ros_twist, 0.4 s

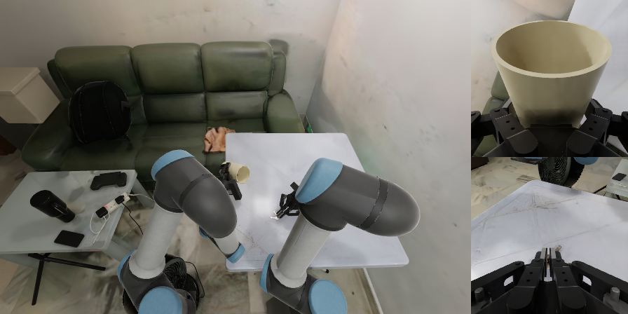R 351 -196 324, -41 70 -58, 87 50 -1, 4. L 538 23 417, 90 -32 -29, -39 -31 -87, 80. Camera -43 27 1259, 62 -2 -78, -4 -100 0

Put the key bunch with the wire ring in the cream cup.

right_twist: {linear: {x: 0.053, y: 0.078, z: 0.154}, angular: {x: -0.39, y: 0.22, z: -0.97}}
right_gripper: {position: 0.000}
left_twist: {linear: {x: 0.000, y: 0.000, z: 0.000}, angular: {x: 0.00, y: 0.00, z: 0.00}}
left_gripper: {position: 0.040}
